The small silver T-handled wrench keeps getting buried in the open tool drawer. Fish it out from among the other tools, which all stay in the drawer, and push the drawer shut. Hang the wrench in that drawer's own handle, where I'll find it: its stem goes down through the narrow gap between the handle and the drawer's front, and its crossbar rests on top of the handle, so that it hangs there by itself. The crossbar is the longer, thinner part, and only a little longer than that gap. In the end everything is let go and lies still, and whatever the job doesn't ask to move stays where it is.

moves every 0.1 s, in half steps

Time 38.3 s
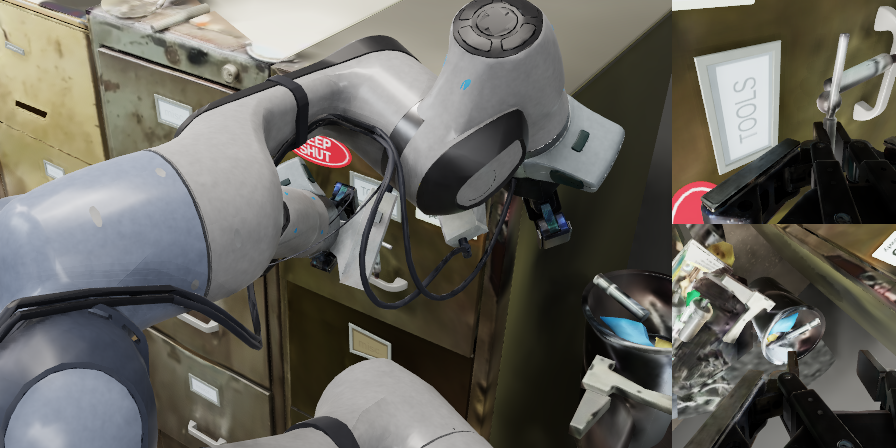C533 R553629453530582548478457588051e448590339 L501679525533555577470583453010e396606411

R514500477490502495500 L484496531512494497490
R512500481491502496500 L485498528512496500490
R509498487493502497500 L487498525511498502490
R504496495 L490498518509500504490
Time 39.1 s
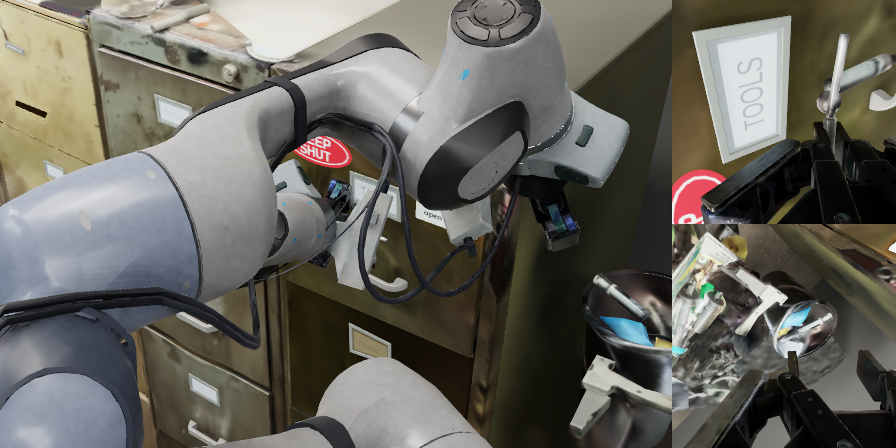C533 R555629450533584544478461590051e447592341 L499679529532550581471586458010e397613409

L498500494
L498500494
L498500494
L498500494
L498500497
hold
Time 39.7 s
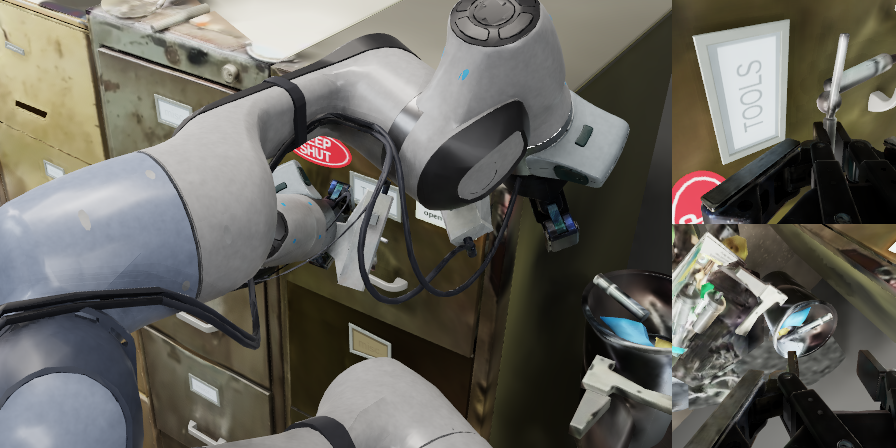C533 R554629451533584544478461590051e447592341 L500679529532550581471586458010e396613409

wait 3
L496502498
L496502498
L496502498
L496502498
hold
hold
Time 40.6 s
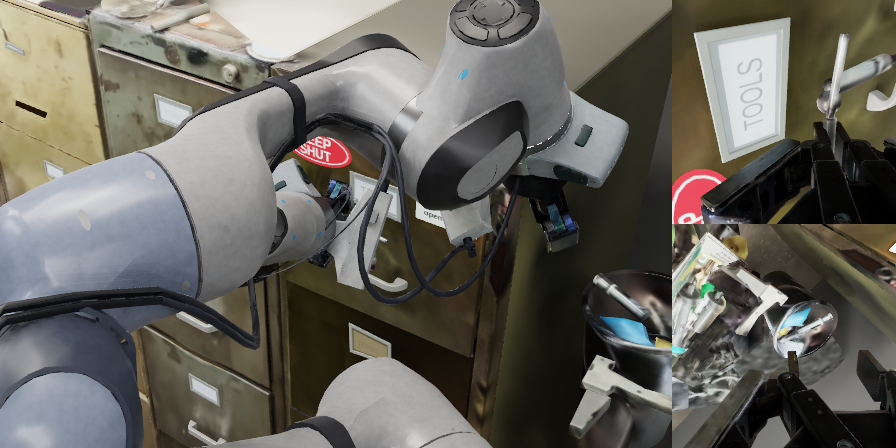C533 R554629451533584544478462590051e447592341 L499679528532550580471586457010e396612409

hold
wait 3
L510500508
L518500517
L523506521
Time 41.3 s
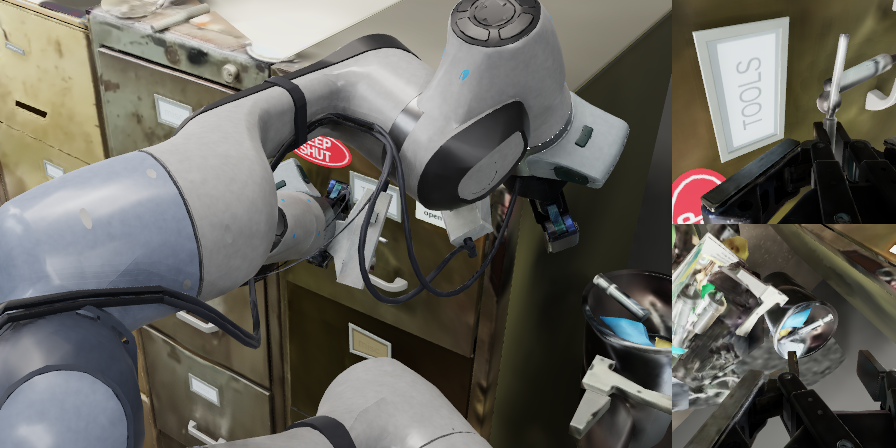C533 R554629451533584544478462590051e447592341 L499679529532551580471586457010e397611409

L527512523
L528520518
L527530513
L528542506
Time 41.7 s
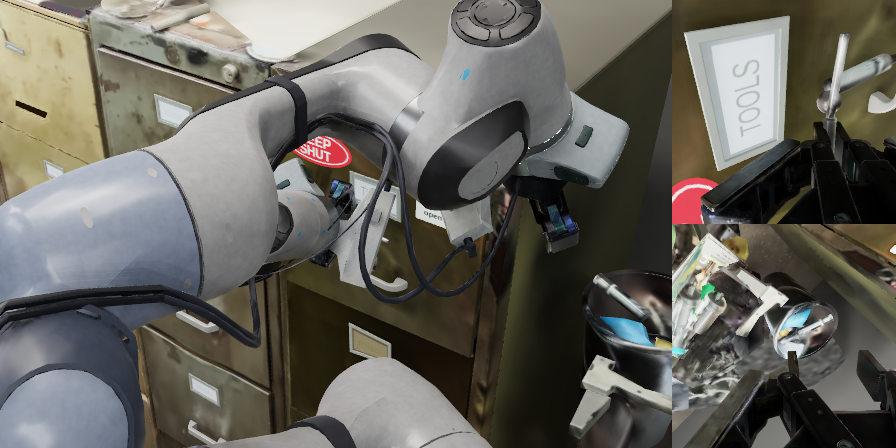C533 R554629451532584544478462590051e447591341 L500681530531552580471585456010e399611410

L528550503
L528556503
L529556505504502495490
L526548507506502494490
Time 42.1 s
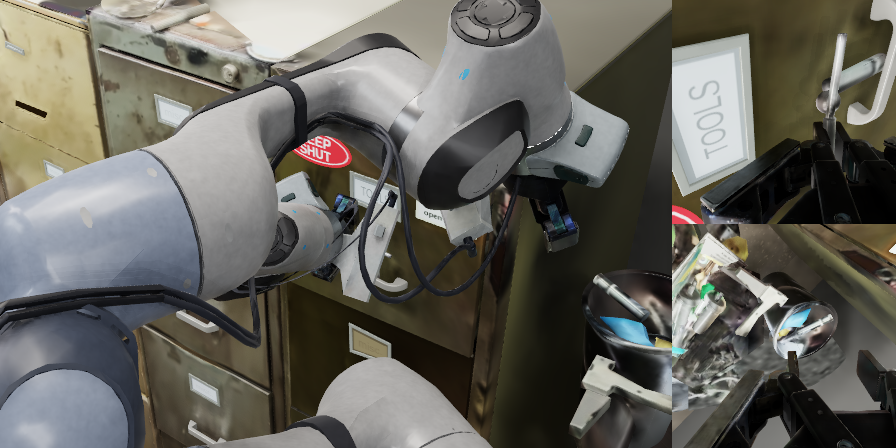C533 R554629451533584544478462590051e447591341 L501687529531554578468583455010e401613411

L524544508507502493490e519570497
L524536511507500493490e517574494
L525532513509500492490
L525532513511502495490
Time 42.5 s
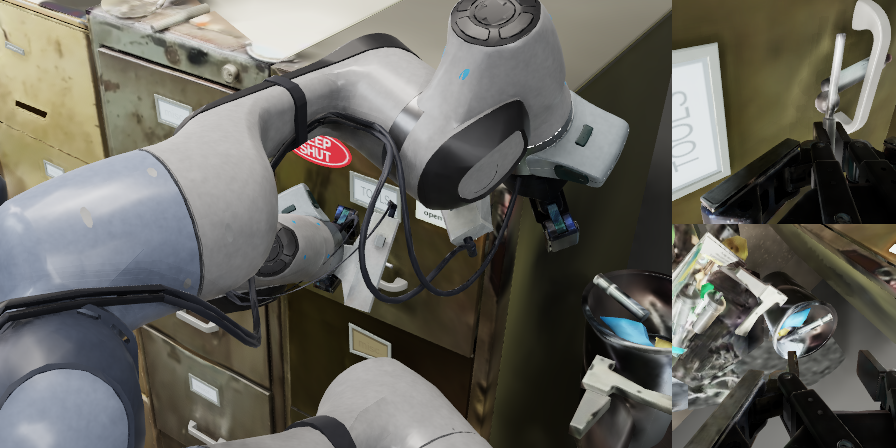C533 R555629451533584544478462590051e447591341 L502692528531555578470583453010e401615411

L524528516511502495490
L523526514510502496490
L520526513510500496490
L520526513508500495490
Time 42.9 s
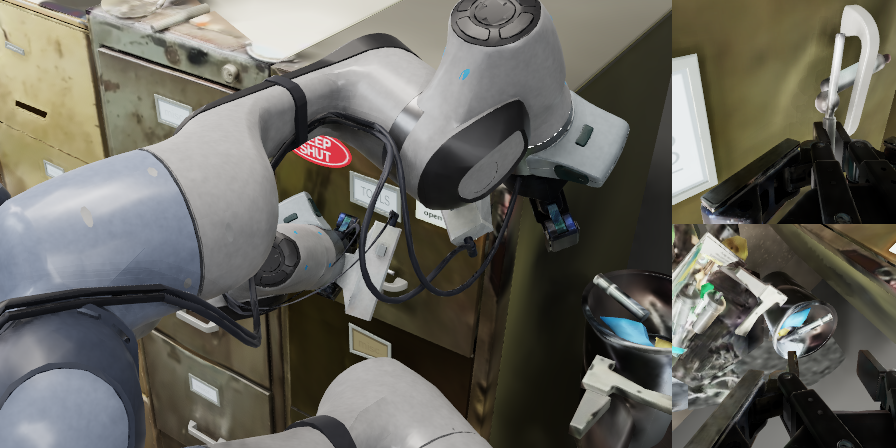C533 R555629451533584544478462590051e447591341 L502694527532554578469583454010e402618411

L519522514508500495490
L517520515508500495490
L517516515508500495490
L517516515508500495490
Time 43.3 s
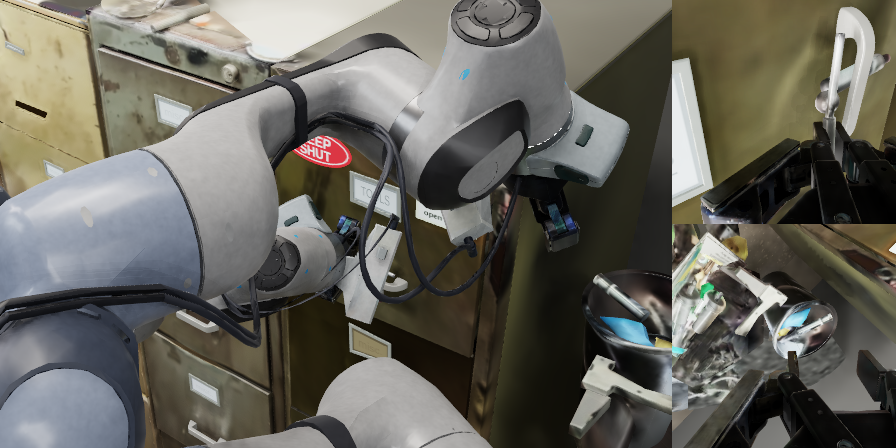C533 R555629451533584544478462590051e447591341 L502695527532554578469584455010e402619411

L517514515508500495490
L517514515508500495490
L515512516508500495490
L512508519508500495490
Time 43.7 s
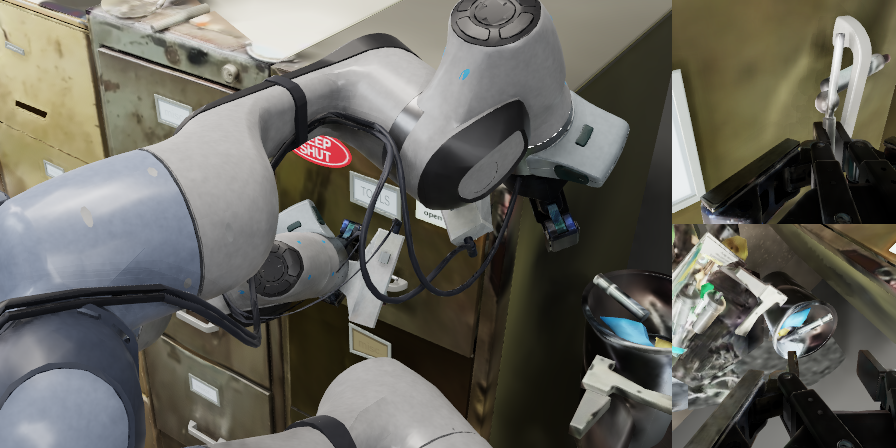C533 R555629451533584544478462590051e447591341 L504696527533553578470584455010e403621411

L506502517508500497490
L499504513
L495504508
L495504508
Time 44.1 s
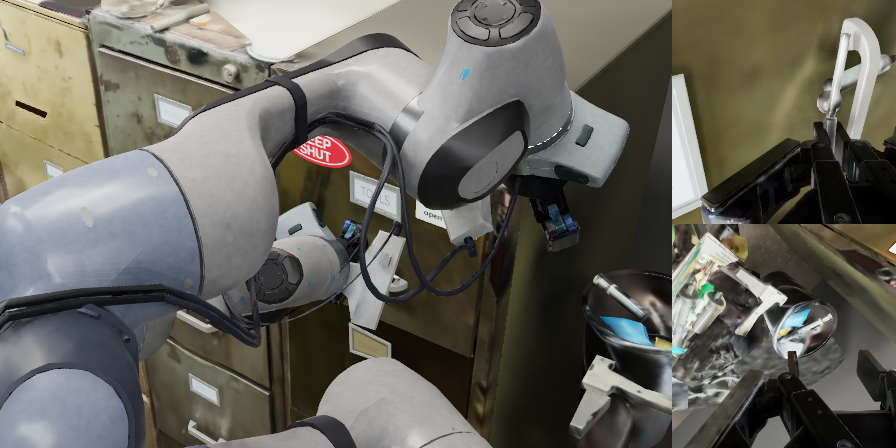C533 R555629451533584544478462590051e447591341 L505696528534550580471586458010e403624411

L495504508
L495504508
L495504508
L495504508
L495504508
L495504508
L495504508
L495504508
L494502506
L493502504
L493502504498498501514
L493502504
L493502504
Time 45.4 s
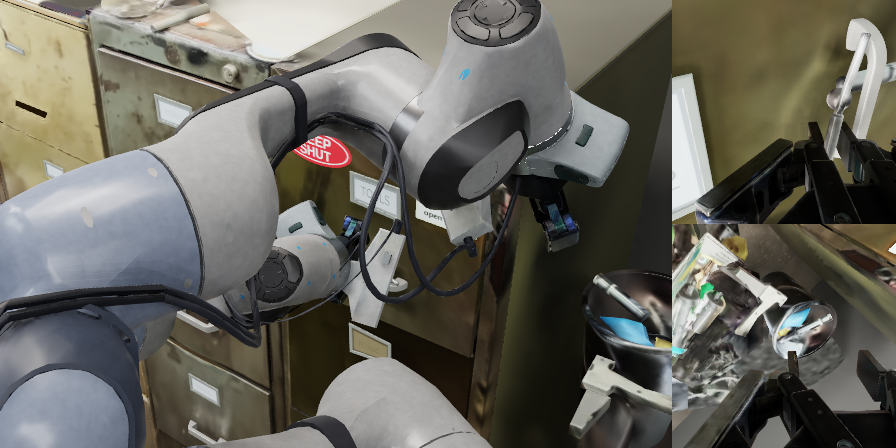C533 R554629451533584544478461590051e447591341 L505695528534550580471586459021e403625411

L491508501498496501493
L489514505498496504487
L490514504498496504488
L492506505
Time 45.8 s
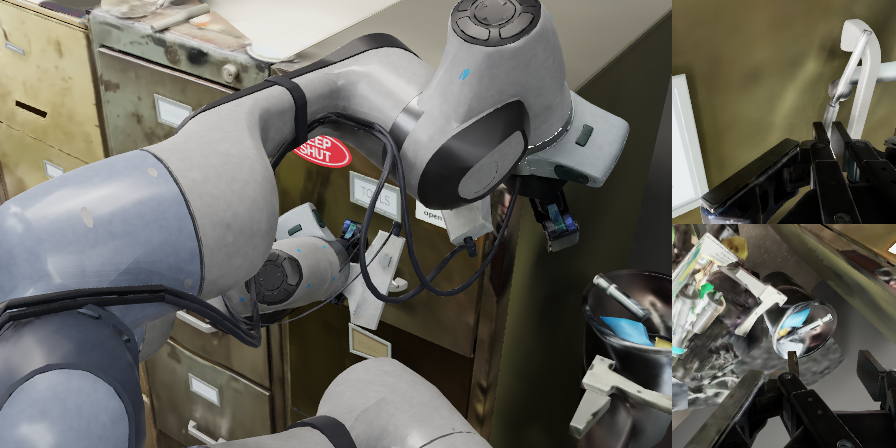C533 R554629451533584544478461590051e447591341 L505696528534550580471586458011e403625410

L494502506
L494502506
L494502506
L494502506
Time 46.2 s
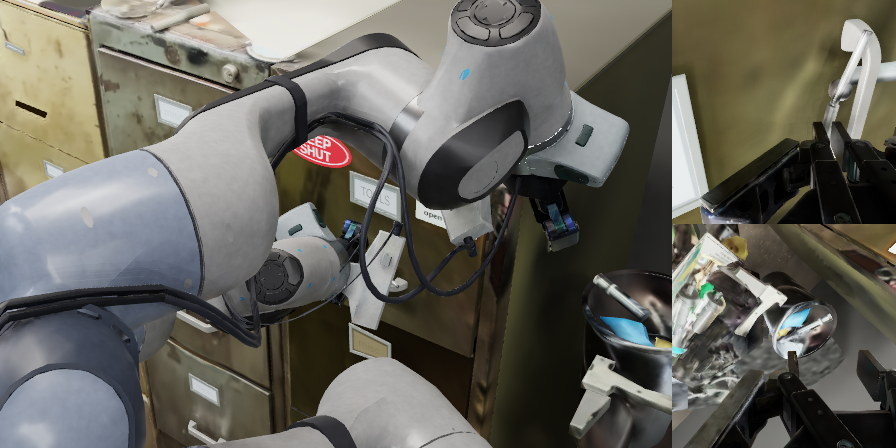C533 R554629451533584544478461590051e447591341 L505696528534550580471586458011e403625410

L494502506
L494502506
L494502506
L493502504
L492500503
L490498499
L485496495
L482492490
L479488485
L472480475
L468474464e451492467
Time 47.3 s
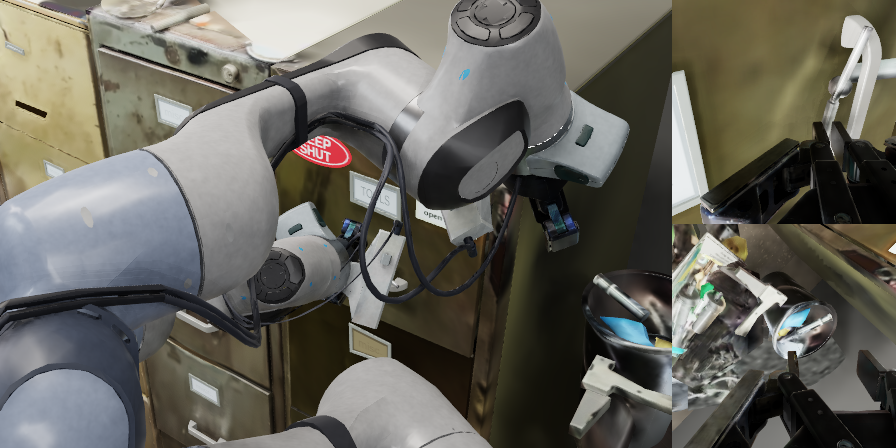C533 R555629451533584544478461590051e447591341 L504696528532551580472586457011e401625410

L455458443500500500505e426486454
L445446428501502502505
L432428411502504503532
L419418398502504503527
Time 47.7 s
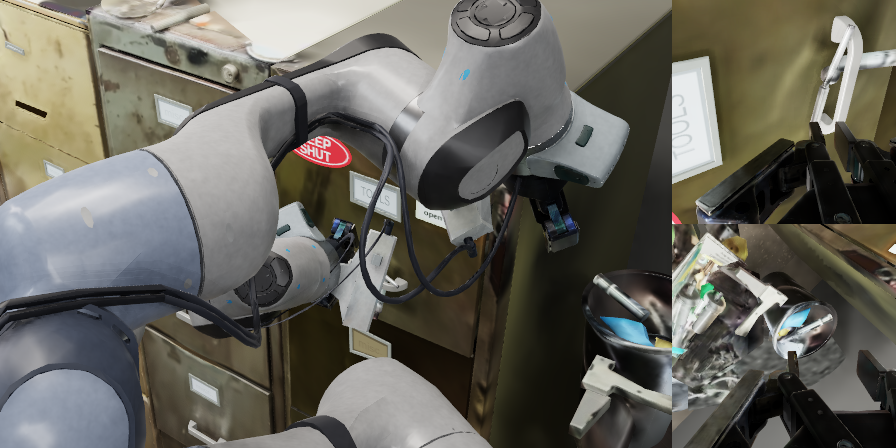C533 R555629451533584544478461590051e447591341 L500690519532550580472586457023e393624404

L429436422501502502527
L442462449499502503513
L459486481
L472498501
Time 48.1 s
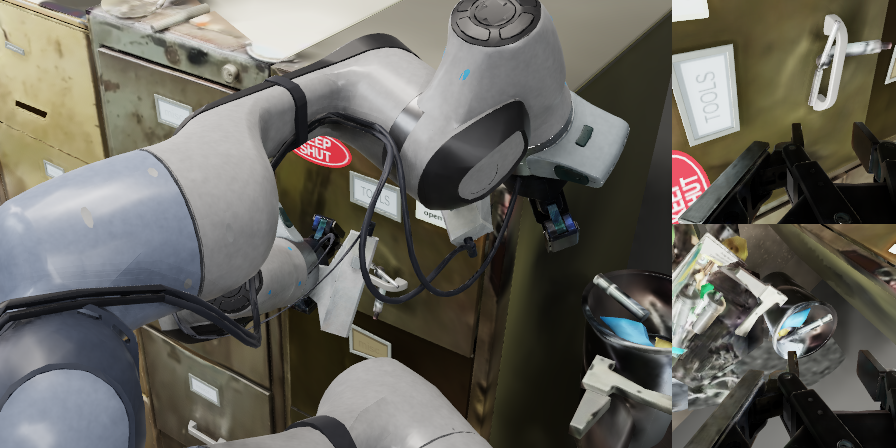C533 R554629451533584544478461590051e447591341 L495683511534549580472587459043e380623399

L478500507
L482500502
L485500498
L489500493
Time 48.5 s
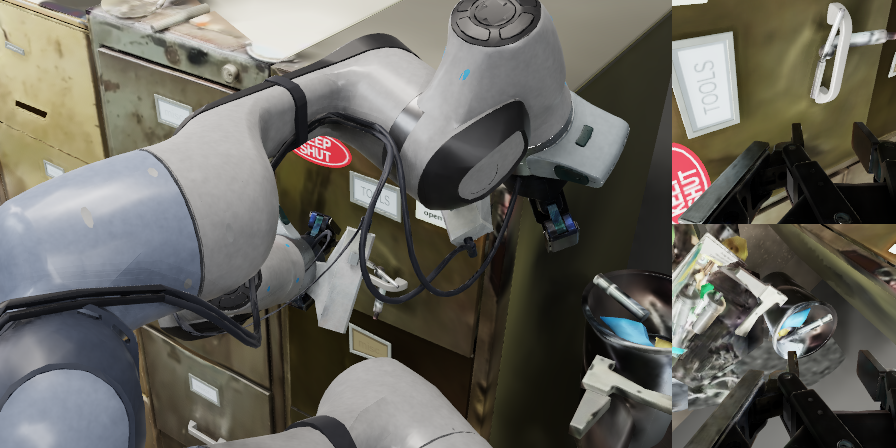C533 R554629451533584544478461590051e447591341 L493683513532549581472587459043e381622399

L491500489
L493500488
L495502489
L497502492
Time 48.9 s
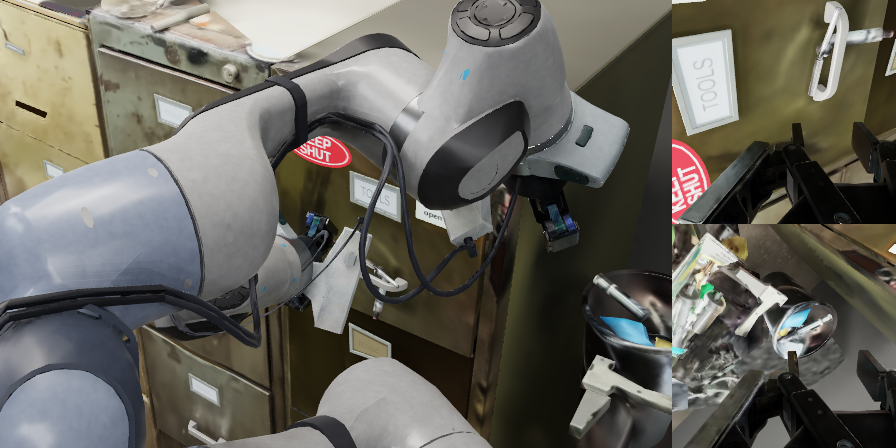C533 R554629451533584544478461590051e447591341 L492683511533550580472586458043e379621399

L500502496
hold
hold
L502500503
